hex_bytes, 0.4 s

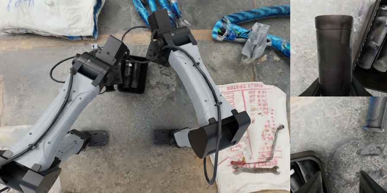R 117 591 197, 5 99 16, 95 0 -30, 42. L -80 589 111, -3 99 13, 99 1 15, 27. Camera 714, 11 99 6, 99 -11 0

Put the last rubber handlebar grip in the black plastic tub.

9989628B87D07E88C38417FFA417F87C9804972D4B
